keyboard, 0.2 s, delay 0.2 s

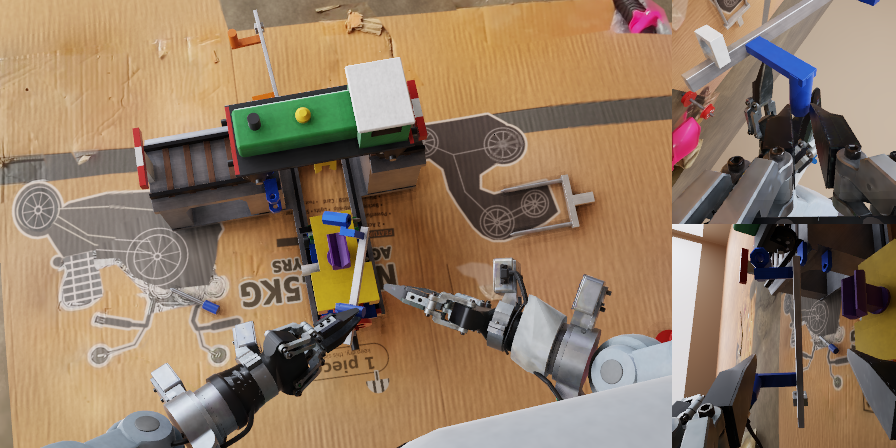R 81 976 188, -86 33 39, 41 90 15, 60. L 20 954 148, 79 23 56, -18 -80 58, 13. Camera 1206, 0 96 27, 100 0 0

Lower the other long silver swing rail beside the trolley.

R> x4 L> x13
